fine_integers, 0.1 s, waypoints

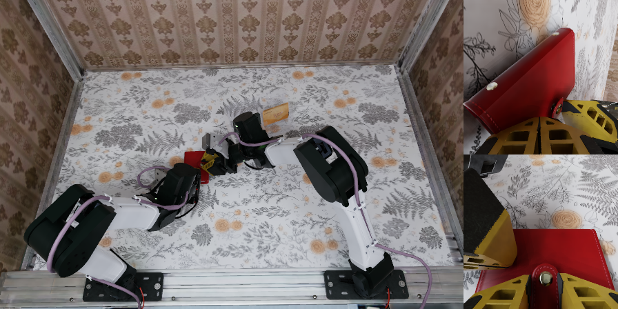R 341 102 34, -4 90 -44, 100 3 -3, 21. L 303 133 36, 76 -21 -61, 59 -15 79, 0. Camera -162 -1 947, 50 3 -86, 0 -100 -3
34118,10218,3356,-15204,-15359,-9091,2088,30301,13298,3608,18400,14144,6833,0

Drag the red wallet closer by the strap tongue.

34361,10854,4668,-14447,-15322,-9505,1440,29687,13768,2634,18837,14328,6629,37
